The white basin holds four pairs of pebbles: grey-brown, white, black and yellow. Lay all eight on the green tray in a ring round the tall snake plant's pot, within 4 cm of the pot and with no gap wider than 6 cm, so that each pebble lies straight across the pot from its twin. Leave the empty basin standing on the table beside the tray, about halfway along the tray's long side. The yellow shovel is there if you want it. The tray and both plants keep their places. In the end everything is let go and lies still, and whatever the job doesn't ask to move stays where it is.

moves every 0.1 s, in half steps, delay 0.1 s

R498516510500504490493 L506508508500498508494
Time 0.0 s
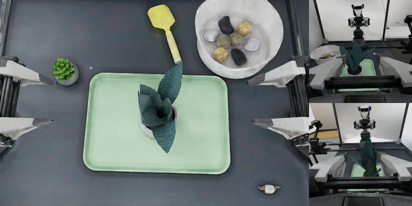C574 R538621289400495495495502600063 L454624288600500499499498400062

R496532518502508480493 L514518516502494518494
R494550530504512468485 L522524528504490528486
R492556540502516462488 L528524538504486534489
R492558546502516460492 L530524542506486538494
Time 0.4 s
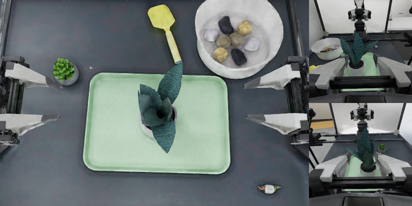C574 R538629292400510499499500600049 L456629290599513501501500400050

R496558546504518458500 L530522542506486538500
R502556546508516458500 L530518542508488538500
R506552548510516458500 L530516544508490538500
R512548550514514458500 L530512546510492538500
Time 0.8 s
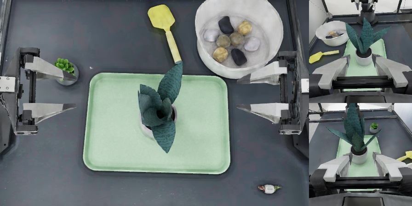C574 R538640299407536508507496600045 L460635296593537509507505400047

R516546552514512456500 L530508546510494536500
R520542552514508458500 L532504548508496536500
R522538550514506458500 L534502546510500536500
R524532550514504460500 L538498550510502534500
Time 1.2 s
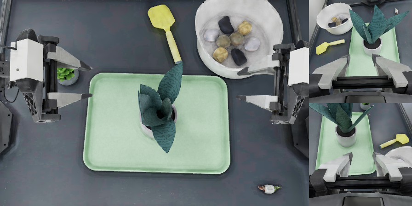C574 R542650307421558517510484598045 L465639303580558513506514401047

R524526550516500460500 L542498550510506534500
R526522550516496462500 L549494554512510532500
R526518550516492462500 L551490554512514530500
R526514550516488464500 L553490556510516526500
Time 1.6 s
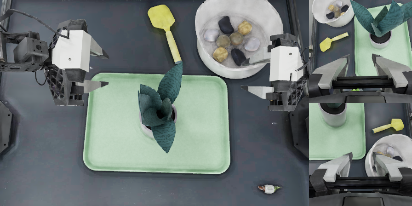C574 R547656316438575523501471596045 L473642311565575514495522403047

R526510550516486464500 L555490555510518522500
R524506548514482468500 L555490555510520518500
R524504548514480468500 L553492556508522516500
R522502548514478470500 L553494556508522514500
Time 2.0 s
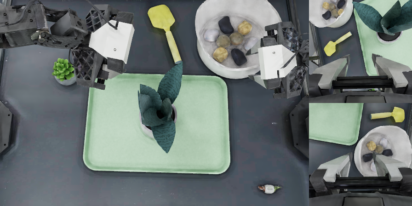C574 R552659323454585525481463591045 L482644319553584511477526406047

R522500548512474472500 L551494558508522512500
R522498548512472474500 L551496558508524510500
R522498548510472474500 L549498558508524510500
R520496546510470476500 L545502558506524508500
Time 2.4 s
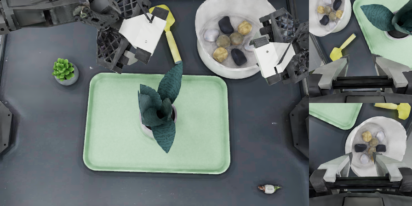C574 R556661331466591525456462581045 L491648328544589507459527413047

R522496546508470476500 L543502558506526506500
R524494548506470478500 L541504560504526506500
R526496546504468478500 L537504558504526506500
R530496546502468478500 L533508558502526504500
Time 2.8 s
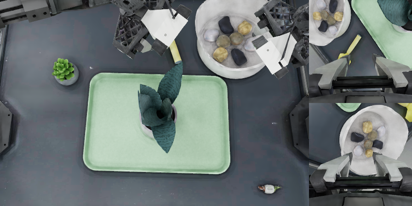C574 R561662339477595523433467567045 L499654337537593502441525423047

R530496544502466480500 L529508558502528502500
R534496542498466480500 L525512560500528502500
R536496540496466480500 L521514558500526502500
R540498536492466482500 L515516556498528502500
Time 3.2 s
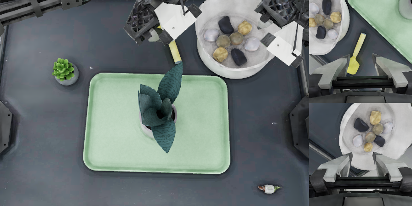C574 R567663346486597518415479548045 L504662346531595495425521437047

R542498532490468482500 L510514552498526502500
R528496522494482490500 L504496538498516498500
R526494518492486492500 L500492532498514498500
R526496514492484492500 L500488528498514498500
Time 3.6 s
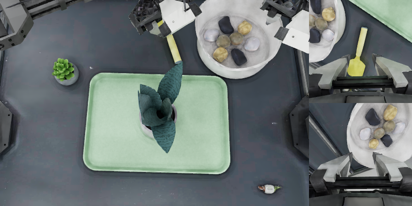C574 R573664350493599511406490531045 L505671353524596488416515448047

R530496514490484492500 L498490528498514498500
R524494512492488494500 L498484526498510496500
R514492508496494498500 L500474520500506494500
R512494506496496498500 L500470518500504494500
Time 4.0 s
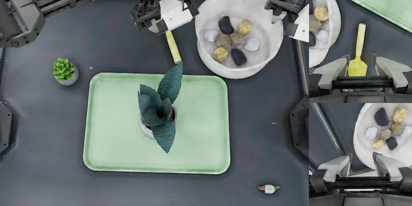C574 R577665352497600505402496522045 L505676356520597484411511456047

R512492506496496498500 L500472516500506494500
R516494504494496498500 L498474518500506494500
R514492504494494498500 L498474520500506494500
R514492506496494498500 L498472520500506494500
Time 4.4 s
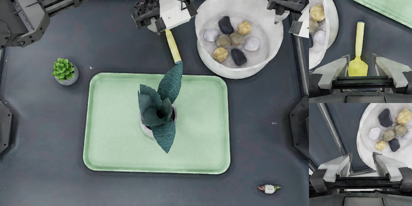C574 R579665353499600501402499517045 L505678357519597482409510460047

R512492504496496498500 L498470518500504494500
R508492504 L498466516500500494500
R504492504 L500462512502500494500
R502490504 L502460510502498492500
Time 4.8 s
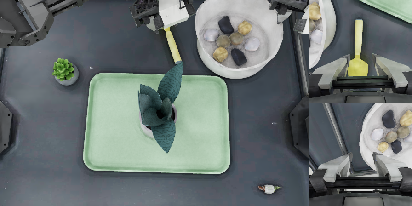C574 R580665353501600499401501514045 L504679358517596480408508462047

R502490504 L502458508502498492500
R502492502 L502458510502498492500
R502494500 L500458510502498492500
R500496500 L502460508504500492500
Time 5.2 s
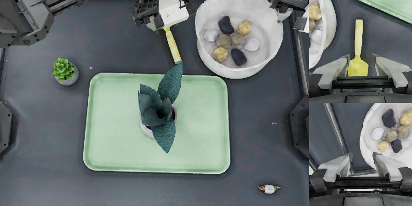C574 R581664353501600499401501515045 L504679358518596479408509462047

L502466506504500494500
L502474502
L502486500
L502492500
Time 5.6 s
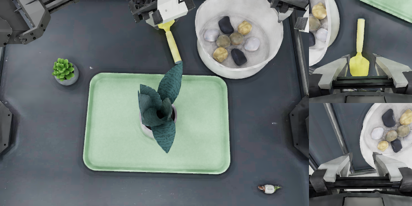C574 R581664353501600499401501515045 L504676359520596481408511462047

L500496500
hold
hold
hold
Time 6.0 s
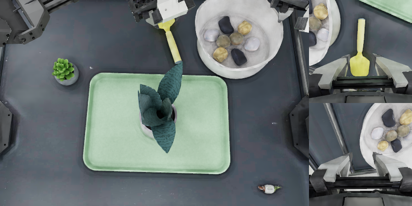C574 R581664353500600499401501515045 L504675359520596481408512462047

hold
R504522504 L508524500502500494500
R506544508502498500500 L516548502504502486500
R508566504 L514568498504500490500
R506574496 L508578494
R506574494 L506580492
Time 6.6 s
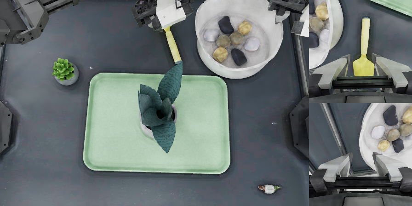C574 R581670355499600501401499515045 L507681360527595484409520463047

R506574492 L506590488
R504558492 L502586486496502506500
R506542492 L502570484496502506500
R506528490 L498552482494502506500
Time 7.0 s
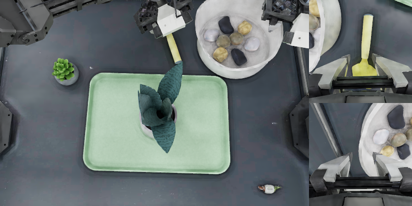C574 R581680355499600502401499514045 L508689361529595485410522462047

R506518490 L496542484494502506500
R506512492 L496536484496502506500
R506510492 L494536486496500506500
R506510492496500498460 L494536486496500506462
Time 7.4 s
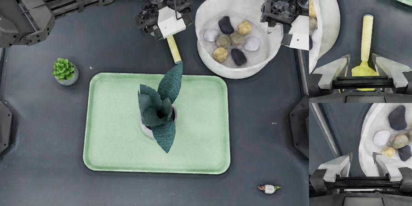C574 R581681355499600501401499514045 L509690360529594485410521463047

R504508492496500498460 L494534486496500506462
R502504496498498498470 L498526488496502504476
R502502498498498500490 L498518492498500504492
R500502496498500500495 L498518492498500504492
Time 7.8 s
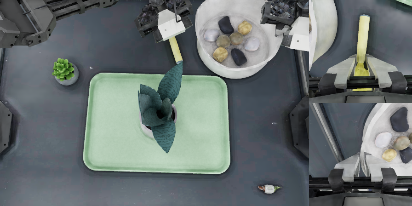C574 R581682355500600500401500514006 L508692360528595484410520462018

R500502498500500500495 L498516494498500502492
R500502498500500500495 L498516494
R498496500 L492504494
R492490502 L486490492
R478490504 L468476492
R460488512 L452466494
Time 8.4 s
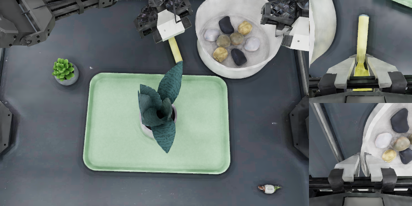C574 R581682354500600499401501513006 L507692359527595483409519462017

R438490521 L434464503
R426490525 L424462509
R418492521 L418466519504498496490
R414492519 L414474517
